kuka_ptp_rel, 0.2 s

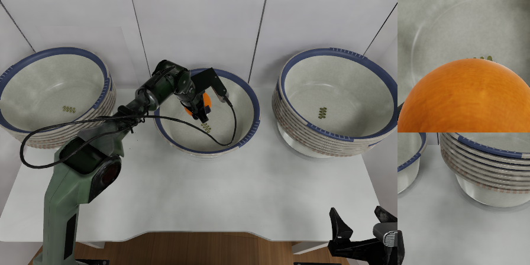R joints 2 -1 -27 -2 59 1, 120 -306 294, 90 3 -44, 5 -100 2, 85. L joints -33 127 -117 0 58 32, 470 17 182, 34 -22 -91, -84 -50 -20, 73. Camera -5 -2 804, 51 2 -86, 2 -100 -1

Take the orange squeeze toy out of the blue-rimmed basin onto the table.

R: PTP_REL {A1 0.05, A2 3.97, A3 0.57, A4 0.39, A5 -3.38, A6 -3.58}
R: GRIP(42.2)
L: PTP_REL {A1 1.44, A2 -5.13, A3 8.99, A4 -0.16, A5 -4.11, A6 0.09}
L: GRIP(61.7)
